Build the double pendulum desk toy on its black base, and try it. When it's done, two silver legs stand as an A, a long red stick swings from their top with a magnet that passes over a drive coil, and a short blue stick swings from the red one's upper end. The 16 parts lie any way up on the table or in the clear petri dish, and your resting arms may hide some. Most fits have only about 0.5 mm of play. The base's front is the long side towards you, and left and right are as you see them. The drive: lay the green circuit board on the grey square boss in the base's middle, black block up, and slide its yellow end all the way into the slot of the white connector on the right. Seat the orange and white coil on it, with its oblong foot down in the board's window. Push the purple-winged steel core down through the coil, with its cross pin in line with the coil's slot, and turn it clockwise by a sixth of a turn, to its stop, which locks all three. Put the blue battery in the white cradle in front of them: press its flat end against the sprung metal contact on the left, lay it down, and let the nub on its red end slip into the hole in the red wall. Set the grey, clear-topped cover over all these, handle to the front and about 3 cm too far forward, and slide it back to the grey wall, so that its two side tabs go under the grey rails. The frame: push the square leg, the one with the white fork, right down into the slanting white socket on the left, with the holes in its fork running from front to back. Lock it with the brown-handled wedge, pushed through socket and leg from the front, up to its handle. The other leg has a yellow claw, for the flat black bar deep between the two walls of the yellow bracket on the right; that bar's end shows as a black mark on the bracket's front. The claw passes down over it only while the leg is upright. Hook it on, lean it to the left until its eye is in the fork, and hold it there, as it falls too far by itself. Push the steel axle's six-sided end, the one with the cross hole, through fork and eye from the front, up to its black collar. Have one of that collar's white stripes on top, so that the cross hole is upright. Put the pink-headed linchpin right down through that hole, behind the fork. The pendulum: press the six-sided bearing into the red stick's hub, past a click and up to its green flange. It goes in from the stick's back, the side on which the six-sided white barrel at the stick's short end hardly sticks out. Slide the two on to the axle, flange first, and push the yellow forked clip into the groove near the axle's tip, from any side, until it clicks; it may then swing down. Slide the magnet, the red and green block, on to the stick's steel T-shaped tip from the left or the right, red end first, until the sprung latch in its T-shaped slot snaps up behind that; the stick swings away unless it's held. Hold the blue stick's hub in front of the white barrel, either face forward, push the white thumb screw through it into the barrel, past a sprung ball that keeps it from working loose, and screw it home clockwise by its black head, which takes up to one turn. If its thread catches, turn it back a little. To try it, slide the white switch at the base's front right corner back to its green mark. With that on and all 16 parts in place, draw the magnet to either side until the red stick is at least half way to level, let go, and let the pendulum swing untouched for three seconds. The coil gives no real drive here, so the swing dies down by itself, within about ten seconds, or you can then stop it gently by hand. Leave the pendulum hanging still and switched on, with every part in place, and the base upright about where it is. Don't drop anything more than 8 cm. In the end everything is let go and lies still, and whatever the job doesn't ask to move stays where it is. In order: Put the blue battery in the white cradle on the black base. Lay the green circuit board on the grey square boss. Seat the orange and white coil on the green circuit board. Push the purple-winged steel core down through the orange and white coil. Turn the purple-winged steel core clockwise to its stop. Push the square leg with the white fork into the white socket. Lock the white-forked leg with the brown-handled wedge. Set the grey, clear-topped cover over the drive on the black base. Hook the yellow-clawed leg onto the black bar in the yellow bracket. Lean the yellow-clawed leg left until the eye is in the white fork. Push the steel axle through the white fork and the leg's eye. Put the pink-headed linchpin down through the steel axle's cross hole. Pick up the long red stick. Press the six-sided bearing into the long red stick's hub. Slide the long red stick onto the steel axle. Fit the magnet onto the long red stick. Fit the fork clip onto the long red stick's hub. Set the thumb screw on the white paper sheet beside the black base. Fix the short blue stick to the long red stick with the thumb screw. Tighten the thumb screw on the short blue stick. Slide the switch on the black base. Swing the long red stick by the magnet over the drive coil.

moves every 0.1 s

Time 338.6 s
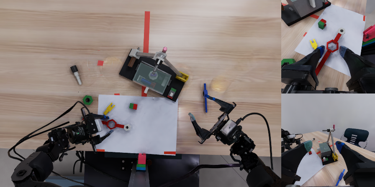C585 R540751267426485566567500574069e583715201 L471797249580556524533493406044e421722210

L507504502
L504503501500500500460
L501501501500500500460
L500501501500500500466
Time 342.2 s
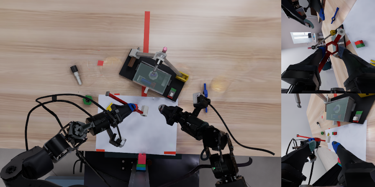C585 R514762263432559543556580479047e566730189 L492765264584538539469592476034e416714214

R495503504e481511501 L510488503510505500490e502504500
R499501502e480510497 L511487504513507502490e503504500
R500499503 L509487504509504500490
L508490502507504500490
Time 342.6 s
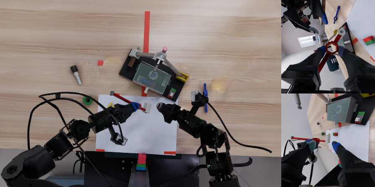C585 R513762265432559543556580479047e560733189 L495762265585536538464593492034e417715214

L508490502509505500490
Re484506498 L509489503509505499490
Re480507497 L507490503507503499490
L507491503507503500490
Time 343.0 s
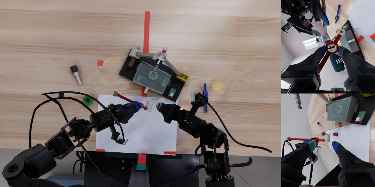C585 R513762265431558543556581479047e557734188 L496760266586534538462592504034e417716215

L507490503507504500490
L508489503507504499490
Re487504499 L506492501505503499490
Re488504499 L505494499
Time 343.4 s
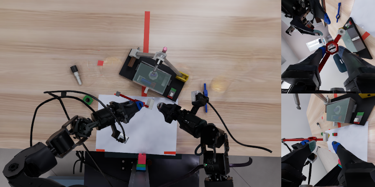C585 R513762265432559543556580479047e555735188 L498759268587532537461591512034e418716216

L504495499
L503496499
L503497499
L503496499
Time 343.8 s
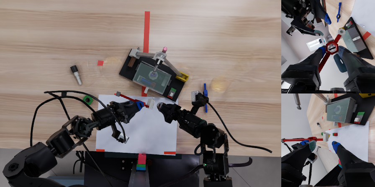C585 R513762265432559543556580479047e554735188 L498758268587532537461591513034e418716216

L503497500
L502498500
hold
hold
hold
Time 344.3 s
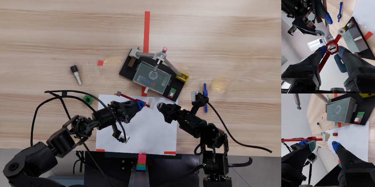C585 R513762265432559543556580479047e554735188 L498757268588531537462591514034e418716216

R494506504501499500484
R489511507501499500484
R490509506500500501492
R492505508
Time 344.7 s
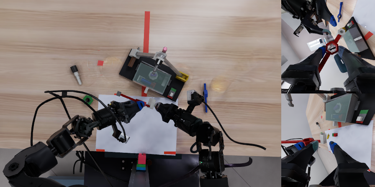C585 R510767266431559543556580479032e552736189 L499757268588531537462591514034e418716216

R493506508
R492505507
R495503506e492502504
R495502505
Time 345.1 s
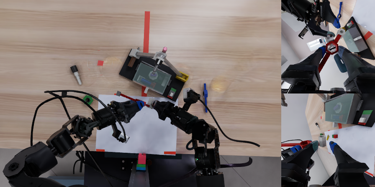C585 R508769267432559543556580479032e549737191 L498758268587531537462591513034e418716216

R495502505
R495503506
R495503506
R497501505
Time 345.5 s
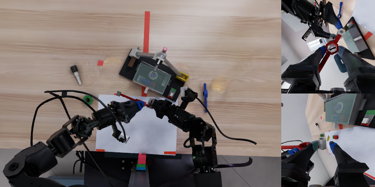C585 R506770269431559543555580479032e548738192 L498758268587531537462591513034e418716216

R499500503502500499467
R500499502502500499467
R502501503500501499479
R502500504501501499479
R502501502500501499478
R502501502
R502501502
R502501502
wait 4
L500499499500500500514
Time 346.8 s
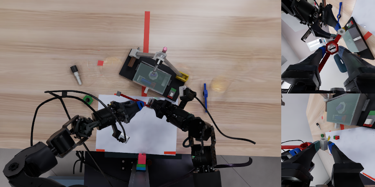C585 R505770269431558543555581480022e547738192 L498758268587531537461591513035e418716216

L500500499500500500508
L500500499500500500506
R498498499
R499498499
R499499499
R498499499 L487497495
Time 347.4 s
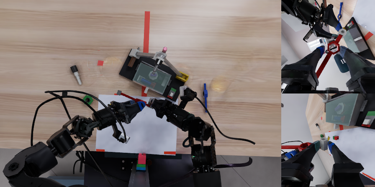C585 R505770269431558543555581480022e547738192 L498757267588531537462592514043e417715216

R498499499 L475492490
L469495490496497497521
L469501492491495494521
R511497500501497499490 L472514495487492495512
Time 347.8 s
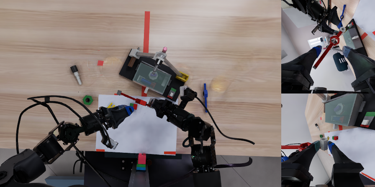C585 R506771269432559543557580480022e548737193 L488754264589525539471595505062e413709211

R524497501501495497490 L476520501485490495500
R535497504501495495490 L482519500486492494500
R535497504501495495490 L484518500488493495500
R532498503501496495490 L488516498489494495500
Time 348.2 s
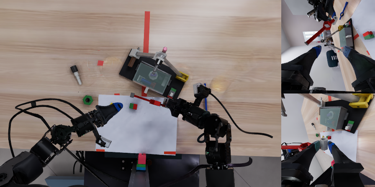C585 R520770270434564539563576484022e556736195 L482758265587522545482597487063e412709210

R531497503501496496490 L488517497489494495500
R533497503501495496490 L487517498489493495500
R533497504501495495490 L488517498489494496500e503508491
R530497503501495496490 L487518497487494495500e504509490
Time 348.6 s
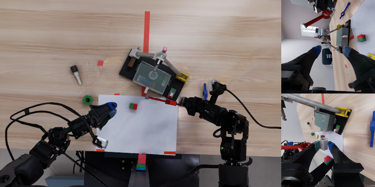C585 R533770271435568535569571489022e563733198 L478762264585520549493596473063e413711208

R529497503501496496490 L484518500485491492500
R519499502500498497490 L482520499484490492500
R506498501 L482521498484491492500
R498498500 L483520498484491492500
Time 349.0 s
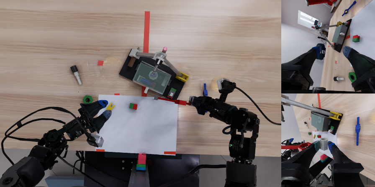C585 R539770271437571533572568491022e566731200 L471767265581518556512588455063e415714206

R498498500 L483520499484491492500
R498498500 L483519498484492492500
R498499500 L482520498484491492500
L483519498484491491500
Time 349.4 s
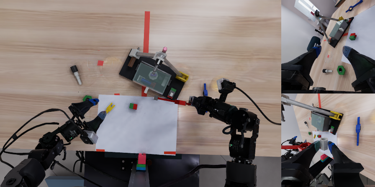C585 R539770271437570533572569491022e566731200 L465773265576519563530575441063e416717205

L484519497484491491500
L483519498484491491500
L483519497484491491500
L483518498484491491500
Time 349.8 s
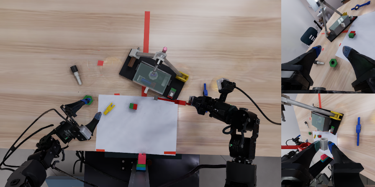C585 R539770271437570533572569491022e566731200 L458778265570521568549556433063e418719204

L483518497484491490500
L483518498485491490500
L484518497484491491500
L484517498484491491500
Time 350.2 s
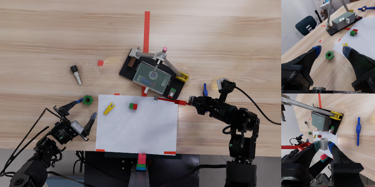C585 R539770271437570533572569491022e566731200 L452784266564525572564533431063e420722204

L484516498485492491500
L490512497490495494500
L491510499493496495500e506506498
L491509500492495494500
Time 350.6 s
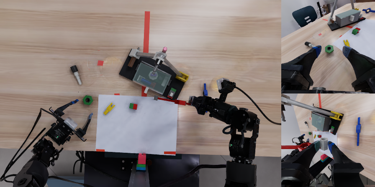C585 R539770271437570533572569491022e566731200 L448788265561529574572518433063e422724204

L490510499491494495500
L492508498492496496500
L494508498493497496500
L494508498493496496500
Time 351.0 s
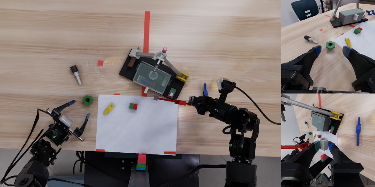C585 R539770271437570533572569491022e566731200 L445790265559532574577508436063e423725204

L494507499494496496500
L495507499494497496500
L497505499496499498500
L499502500
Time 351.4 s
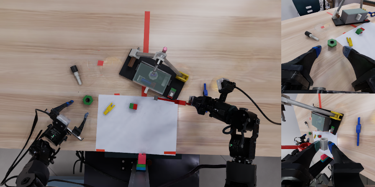C585 R539770271437570533572569491022e566731200 L444792265557534575579502439063e424726204

L500502499
L500502499
L500502498
L500502498
L500502499
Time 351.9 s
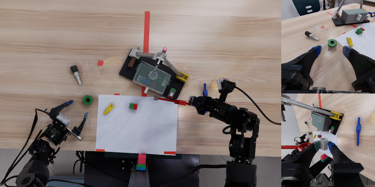C585 R539770271437570533572569491022e566731200 L443792265557534575579501439063e424726205

hold
hold
hold
hold
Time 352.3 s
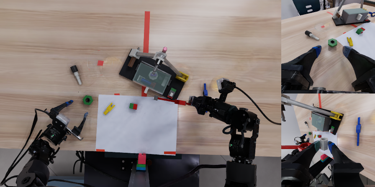C585 R539770271437570533572569491022e566731200 L443792265557534575579501439063e424726205

L507503505499500500480
L511506509498501500480
L511504509499501499489
L507504508
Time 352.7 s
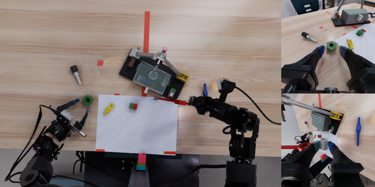C585 R539770271437570533572569491022e566731200 L447793268558534574579500438044e426727207

L505505506
L506504506
L503503504
L503503504
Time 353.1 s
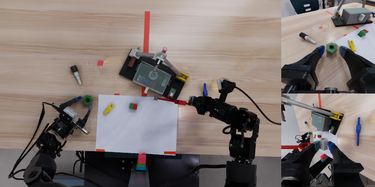C585 R539770271437570533572569491022e566731200 L449795270558535574579500438044e428729209

L503503505
L505503506
L504503505
L502502502500500501460
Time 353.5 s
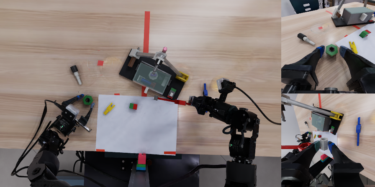C585 R539770271437570533572569491022e566731200 L450796272558535574579500438039e430730211

L500501500500500501460
L499501499499500501467
L498501499499500500467
L498500499500500500466
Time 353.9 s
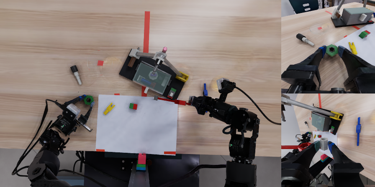C585 R539770271437570533572569491022e566731200 L451796273558535573579499438034e430730211

L497501499
hold
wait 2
R488499501499497498490 L502488498502501502490
R476499502498494496490 L505475497504502503490
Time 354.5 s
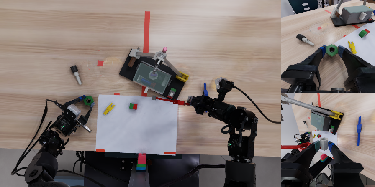C585 R537770271438572530574567492022e565731201 L451794272558536573578502437034e428728209

R465498503498492495490 L510473497509504503490
R464498503499491493490 L516480497512506504490
R469497502499492495490 L515488495510505504490
R469497503498493495490e499498518 L512488495510504504490
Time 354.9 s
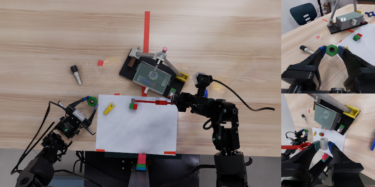C585 R523770272440577521579561498022e562733207 L456787271560530574573516434034e423725204

R467499503498492493490e498496523 L512489494511505505490
R470498503499492494490 L513490494510505504490
R473498503499493494490 L515490493511505505490
R472499502498493494490 L517488492514507507490
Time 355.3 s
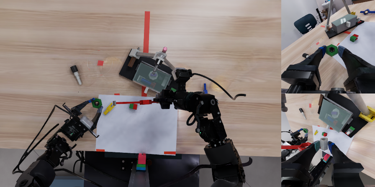C585 R510769273446583514584554506022e560732215 L462783268564524573565534432034e423725203

R483499501499496497490 L519487491515508507490
R495500501e506495507 L519486492516507507490
R503502500e511494504 L519486491516507507490
R504502501 L520487491515507507490
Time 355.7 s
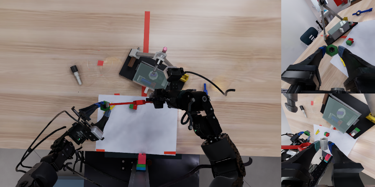C585 R507769273446583512584553508022e559731219 L470778265569515571553556436034e422724202

R502501500 L519487491514507507490
L518487491515507507490
L518487491515507508490
Re507495503 L518488492515507508490
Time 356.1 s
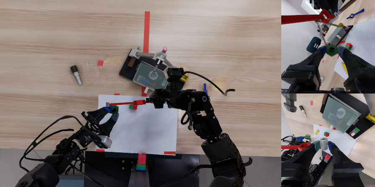C585 R507769273446583511584553508022e560731219 L478774261575509565538575446034e422724201

Re508494503 L519487492515507507490
L519487492515507507490e502502493
L519485493515507507490e503502491
L517485496515504506490
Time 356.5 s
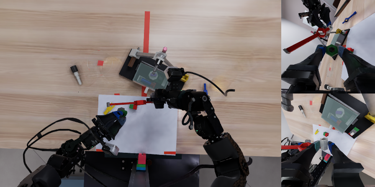C585 R507769273447584512585553508022e561730219 L485770258581507558521589460034e422724200

L520484494516506505490
L520485493515506506490
L521485493515506506490
L520484493515507506490e505505491
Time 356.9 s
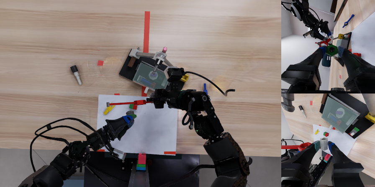C585 R507769273447584512585553508022e561729219 L493765254586504550507598480034e422724199

L512490496509504503490e506505489
L509490500507501501490
L511492497509504504490
Re504497502 L512490498508504503490
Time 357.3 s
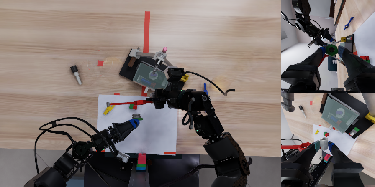C585 R507769273446584512584553508022e562729219 L497762252589504545500600492034e424725197

Re504497502 L508493500505501501490e505504494
L505494505503500500490e507506494
L503496507502500500490
L503495508503501500490
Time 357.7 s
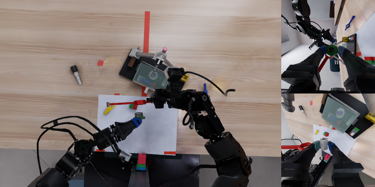C585 R507769273447584512585553508022e562729220 L499761254590503544498600496034e425727196

L503496507503502501490
L503496509504501501490
L503496508503501500490e506505500
L502497506e506504498
